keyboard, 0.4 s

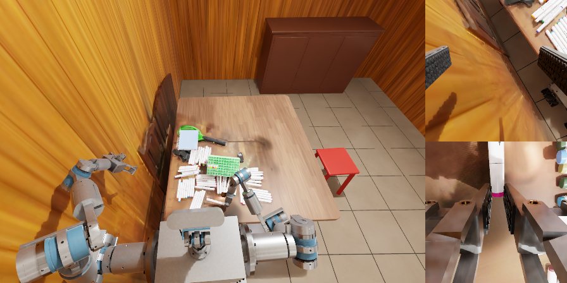R 87 1280 480, -6 100 2, 30 0 95, 13. L -448 866 550, -2 83 56, 83 32 -46, 93. Camera 1325, -1 78 62, 100 1 0

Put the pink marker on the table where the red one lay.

R> a2 f16 x13
